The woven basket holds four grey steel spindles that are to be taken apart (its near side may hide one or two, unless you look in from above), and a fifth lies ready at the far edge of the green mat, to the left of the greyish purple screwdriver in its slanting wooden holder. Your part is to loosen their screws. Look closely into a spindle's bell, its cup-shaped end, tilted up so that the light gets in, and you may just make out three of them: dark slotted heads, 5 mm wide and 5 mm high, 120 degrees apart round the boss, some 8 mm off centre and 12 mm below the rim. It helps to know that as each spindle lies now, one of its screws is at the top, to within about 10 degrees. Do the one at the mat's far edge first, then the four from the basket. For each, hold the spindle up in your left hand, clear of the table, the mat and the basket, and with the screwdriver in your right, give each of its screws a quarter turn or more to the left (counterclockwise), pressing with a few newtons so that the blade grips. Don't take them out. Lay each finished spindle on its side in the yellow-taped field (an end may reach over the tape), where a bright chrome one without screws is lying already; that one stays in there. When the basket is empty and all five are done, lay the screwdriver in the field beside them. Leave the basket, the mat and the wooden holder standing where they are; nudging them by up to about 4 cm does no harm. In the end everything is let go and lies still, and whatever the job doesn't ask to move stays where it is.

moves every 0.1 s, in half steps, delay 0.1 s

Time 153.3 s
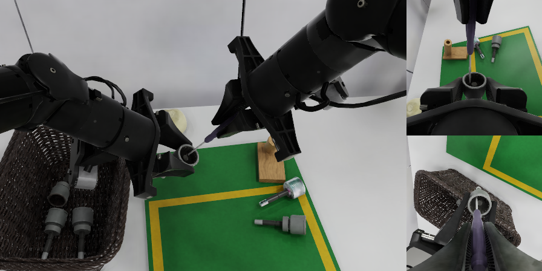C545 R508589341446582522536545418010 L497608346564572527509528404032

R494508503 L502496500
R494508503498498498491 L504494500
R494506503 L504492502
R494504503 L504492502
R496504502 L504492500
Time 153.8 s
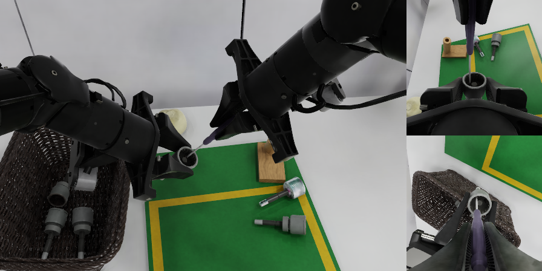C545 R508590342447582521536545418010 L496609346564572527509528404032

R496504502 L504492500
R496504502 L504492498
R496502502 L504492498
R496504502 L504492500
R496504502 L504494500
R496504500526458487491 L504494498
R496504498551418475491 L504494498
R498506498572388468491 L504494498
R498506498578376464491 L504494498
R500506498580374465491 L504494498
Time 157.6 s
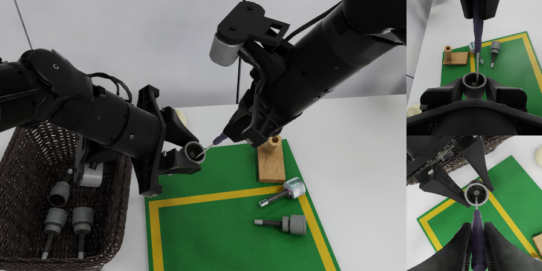C545 R511587338449584519557516581010 L499605346566570527508529405032

R501488494423628538491 L492512501
R498488500424628536491 L492512501
R496488502423628538491 L494510501
R496490504423626538491 L494508501
R495490506423626538491 L496506502
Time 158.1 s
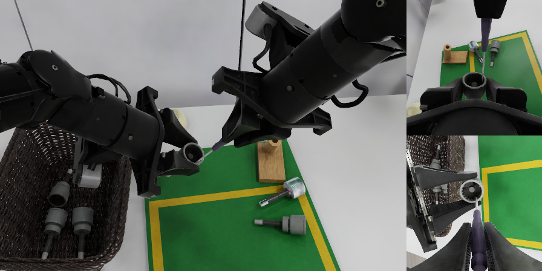C545 R511587337448583519580556478010 L498606345566571526508528404032

R495490506421626538491 L498506502
R495492508421626538491 L500504502
R497492508449586527491
R497492508474546515491
R497492506493516505491
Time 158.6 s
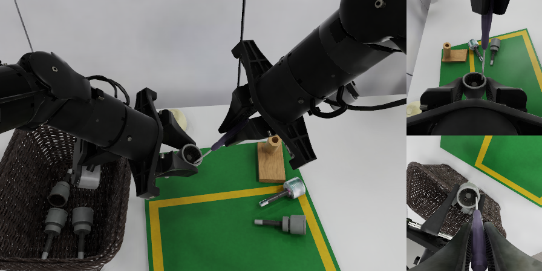C545 R510587336447583520539544419010 L498607346565571526508528404032

R497492506500506504491
R497492506
R497492506
R497492506
R497492506
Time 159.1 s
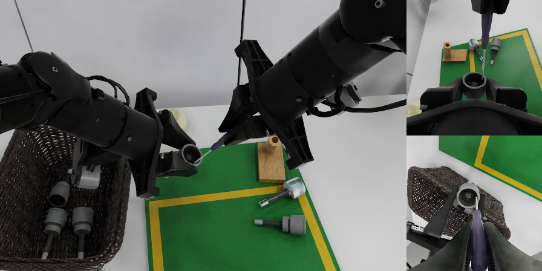C545 R510587336447582520537544418010 L498607346565571527508528404032

R497494506
R498494504
R498496504
R500498502
R500498502
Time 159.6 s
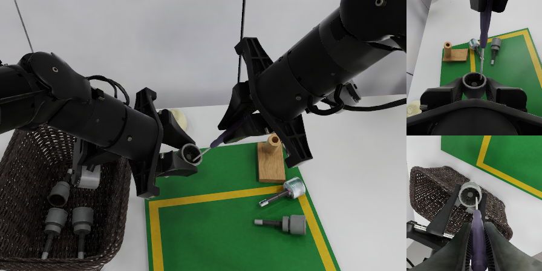C545 R510586337447582521536545418010 L498607346565571527508528405032

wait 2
R500502502
R498506502
R496510502
R496512500
R496514498
R496518496
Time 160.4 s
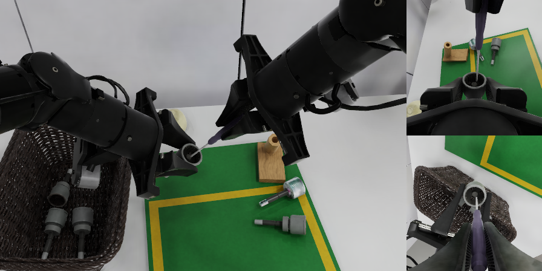C545 R509586338446581523535546419010 L498607346565571527508528405032

R496520496
R498520496
R499518494
R501516494
R501516494
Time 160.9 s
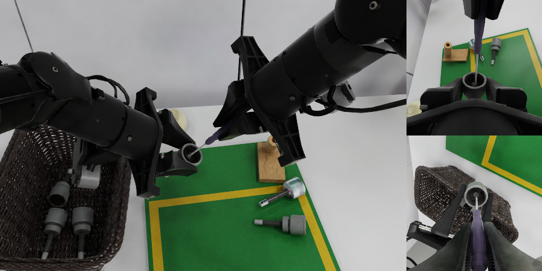C545 R508587338446581523535546418010 L498607346565571527508529405032

R501516494
R501514494
R501512494
R500508496
R500506496
R500506496
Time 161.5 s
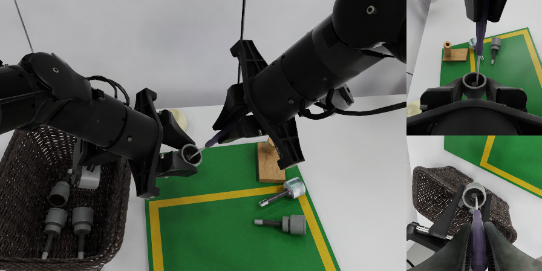C545 R508588338446581523535546418010 L498607346565571527508528404032

R500506496
R500504496
R500504496
R500504496
R500504496
R500504498
R500502498
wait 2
R506490497
R513480495
R515474496
R517470494
R514468502
R512468503506502501491
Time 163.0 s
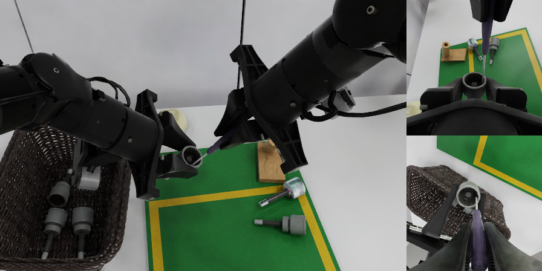C545 R509588336447583519537543418010 L498607345565571526507528404032

R510468505506502503491 L498498504
R510468505506502503491 L498498504
R510468505506502503491 L498500504
R509468507506502503491 L498500504
R507472509506502503491
R505482511506504503491
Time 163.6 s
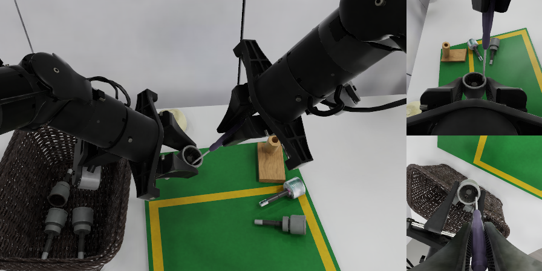C545 R510585335447582519537543418010 L498607346565571527508528404032

R503492510
R501494512
R499498512 L502500496
R497500512 L502500496
R497500512
R494502513
R495502511
R495504511
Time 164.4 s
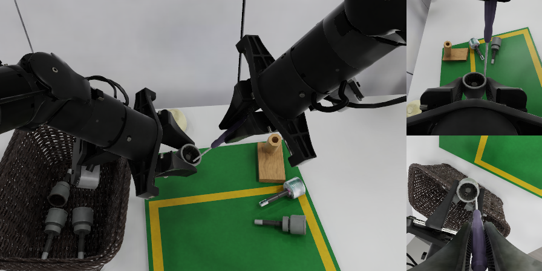C545 R510585336446582520537544418010 L498607346565571527508528404032

R495504511
R497504512
R497504512
R497504510
R497506508
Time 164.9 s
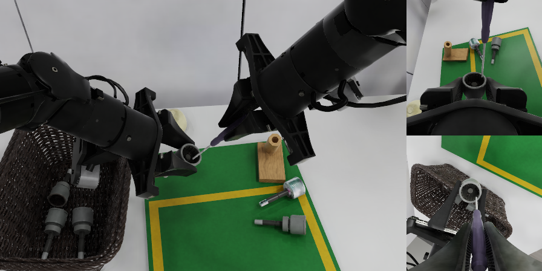C545 R510584337446581522536545418010 L498607346565571527508529405032

R497506506
R500508502
R500508500
R500506498
R500504498
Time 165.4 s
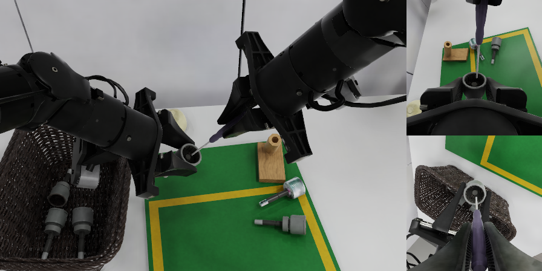C545 R510585338446581522535546418010 L498607346565571527508529405032

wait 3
R498506500
R498510498
R496514500
R492516499
R492512499
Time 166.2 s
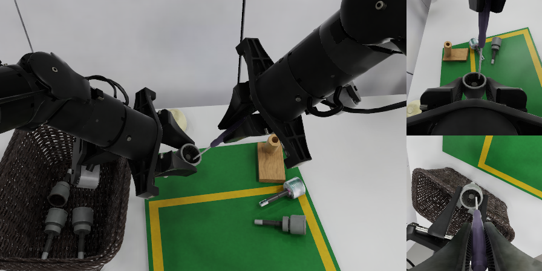C545 R510587338447582522535545418010 L498607346565571527508529405032

R492510499
R492506499
R492504499
R494502497
R494500497
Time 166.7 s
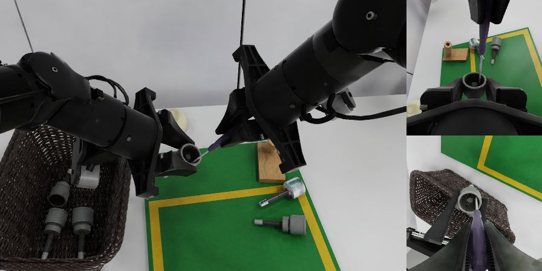C545 R509589338447582522535545418010 L498607346565571527508529405032

R496498498
R496498498
R496498498
R496498498
R496498498
R496498498
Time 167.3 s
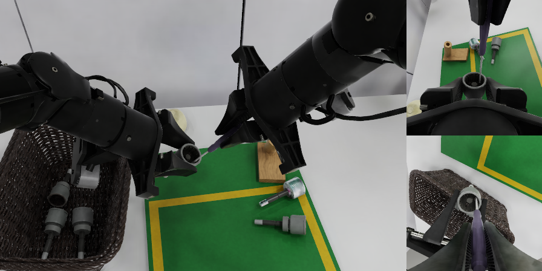C545 R509589338447582522535545418010 L498607346565571527508529405032

R496498498
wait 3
R496498498
R492496497
R494496497
R494496499
R496494500
R496494500
R496494500
R496494500
R496494500
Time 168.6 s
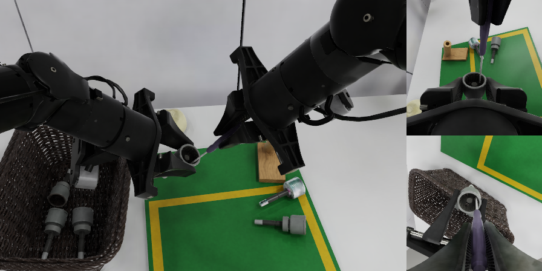C545 R509590338447582522536545418010 L497607346565571527508528404032

R496494500
R498496500
R498496500
R498496500
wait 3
R504490496
R511484495
R508478497
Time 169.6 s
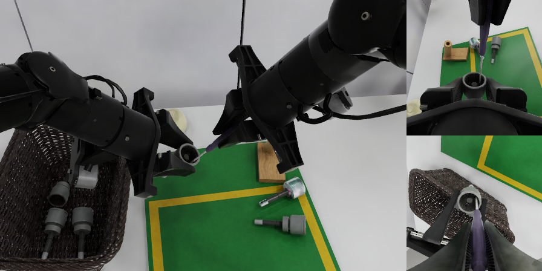C545 R509589338447582522536545418010 L497607346565571527508528404032

R504472496
R504474496
R502480496 L498506502
R504492500 L496506502
R510504503 L494506503
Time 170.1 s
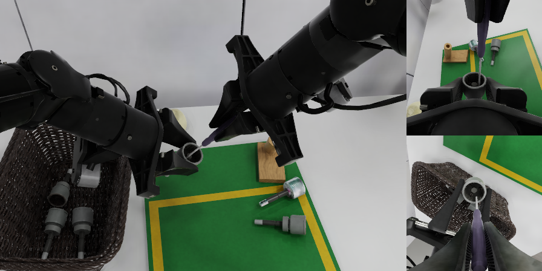C545 R507585337446581521536545419010 L498606346565571527508529405032

R511504505 L496506504
R513504506 L496504502
R513504506 L496504502
R513504506 L496504502
R513504506
R513504506
R511504505
R510504503
R508504501
R504504500
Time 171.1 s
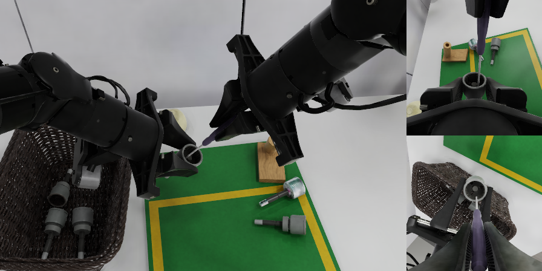C545 R508586337446581521536545418010 L498607346565571527508528404032

hold
hold
hold
R506504503
R510508503
R512510503
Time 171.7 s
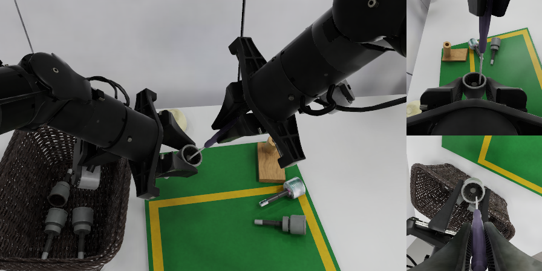C545 R509587337447582521536544418010 L498607346565571527508528404032

R506508503
R498506502
R494504501
R492504501
R490504499
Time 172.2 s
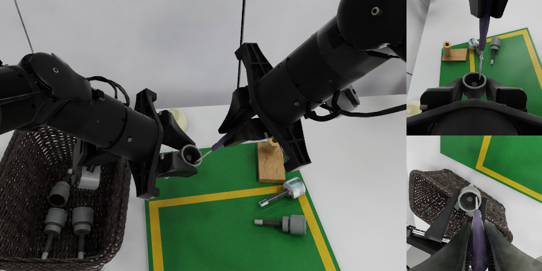C545 R510588337448582522536545418010 L498607346565571527508528404032

R490504499
R492502499
R492502499
R492502499
R492502499
R494502499
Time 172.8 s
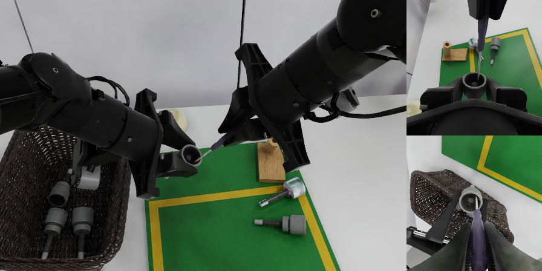C545 R510588338447582523535545418010 L498607346565571527508528404032

R494504499
R496504500
R496504500
R498504500
hold
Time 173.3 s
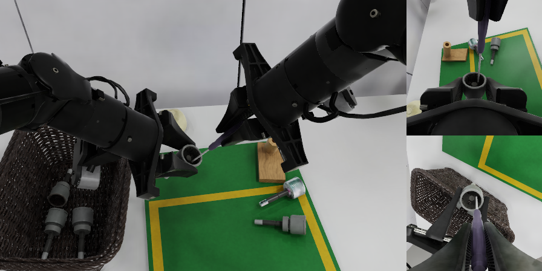C545 R509589338447582522536546418010 L498607346565571527508528404032

hold
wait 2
R498504500498498498491
R494510499
R494508497
R496504500
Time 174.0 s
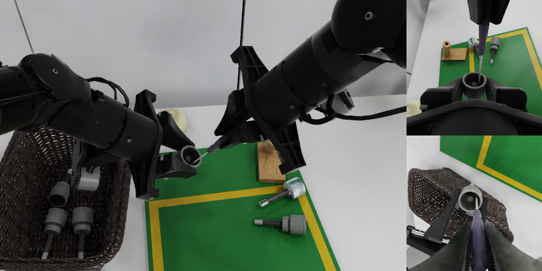C545 R509589338447582522536545418010 L498608346565572526508528404032

R498504498 L502496500
R498504498 L502496500
R498504498 L502496502
R498504498 L502496502
R498504498 L502496500
L502496500
L502496500
L502496500
L502496500
L502498500
L504496500
L504496500
L502498500
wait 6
R500502500
R498504502
R496506502
R494508503498498500491
R494510503
R494510503 L502496500
R496510502 L504496498
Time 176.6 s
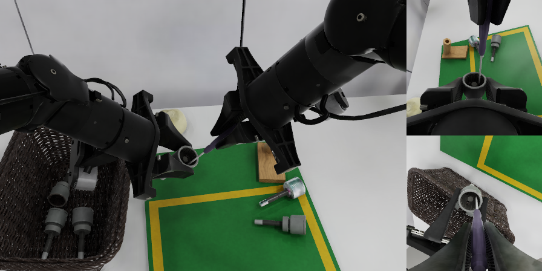C545 R508590338447582521537545418010 L497608346564572527509528404032

R496508502 L504494498
R496508502 L504494498
R496508500 L504494498
R496508500 L504494498
R496506500 L504494498
R496508500 L504496498
R496508500 L504496498
R496508500523458488491 L504496500
R496508498551418477491 L502496498
R498508498570388467491 L502496498
R500510496578376466491 L502496498
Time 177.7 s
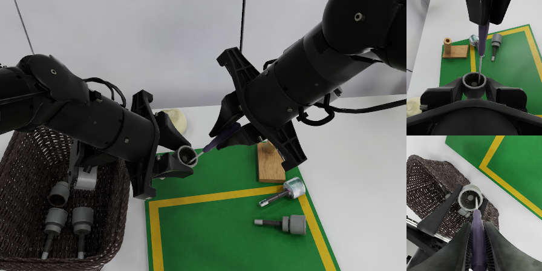C545 R508590338447582521564555446010 L497608346564572527509528404032

R500510496580372465491 L502496498
R502512496580372465491 L502498498
R502512498580374465491
R504512498578374464491 L502496498
R504512500580374465491
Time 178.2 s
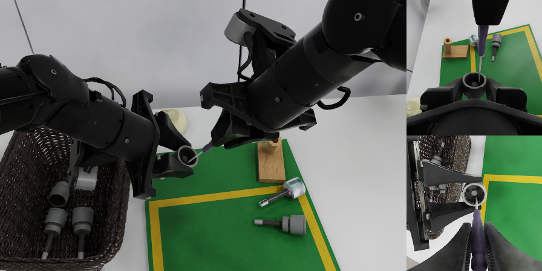C545 R508590339448583521577534554010 L497608346564572527509528404032

R504512500580374465491
R504512502580374465491
R504512502580374467491
R504512502553416476491
R502512502528456487491
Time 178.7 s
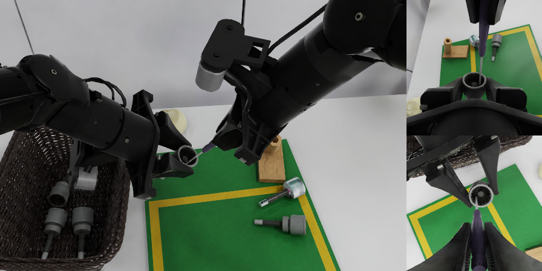C545 R508590339449583521515485598010 L497608346564572527509528404032

R502512502506488497491
R502512502
R502512502
R502510502
R502512502
